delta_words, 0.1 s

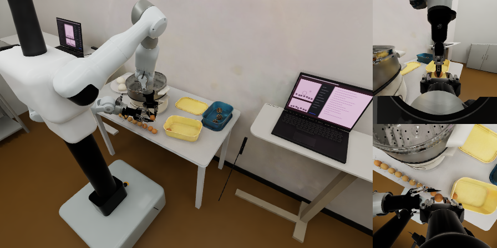R -216 791 929, 0 100 0, 100 0 -4, 36. L -215 798 926, 95 31 -5, -5 -1 -100, 62. Camera 913, 0 68 74, 100 0 0

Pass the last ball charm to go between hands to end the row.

R right 0 tipaway 0 close 11 L up 1 away 2 tipaway 0 close 3
